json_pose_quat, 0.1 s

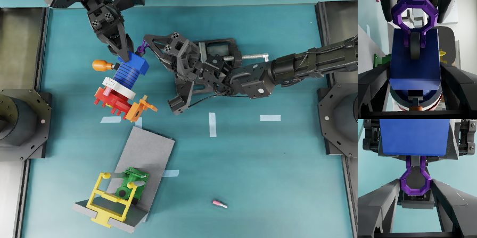R 159 75 168, 52 85 -5, -11 13 99, 32. L 119 126 159, -86 -51 -7, -12 7 99, 46. Camera -142 2 673, 23 2 -97, -1 -100 -2
{"right": {"position": [0.159, 0.075, 0.168], "rotation": [0.241, 0.139, 0.711, 0.646], "gripper": 0.032}, "left": {"position": [0.119, 0.126, 0.159], "rotation": [0.612, 0.611, -0.400, -0.303], "gripper": 0.046}}

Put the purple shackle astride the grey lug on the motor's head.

{"right": {"position": [0.157, 0.076, 0.167], "rotation": [0.240, 0.136, 0.711, 0.646], "gripper": 0.020}, "left": {"rotation": [0.612, 0.612, -0.400, -0.302], "gripper": 0.033}}
